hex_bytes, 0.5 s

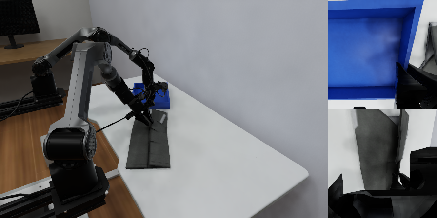R -69 542 825, 52 85 1, 85 -52 1, 17. L -74 571 1045, -1 100 0, 3 0 -100, 14. Camera 602, 0 50 87, 100 0 0

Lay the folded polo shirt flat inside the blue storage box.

8027FE7FC800800800A3F81C7FA7DA80380180EB37
